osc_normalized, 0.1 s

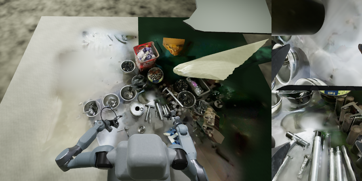R 424 -314 237, 79 25 -56, 31 -95 0, 101. L 332 195 168, 35 -58 -74, -64 43 -64, 101. Camera 60 46 1557, 41 -1 -91, -1 -100 1

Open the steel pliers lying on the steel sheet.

[0.000, 0.000, 0.000, 0.000, 0.000, 0.000, -1.00, -0.097, -0.016, -0.054, 0.109, -0.048, -0.174, -1.00]
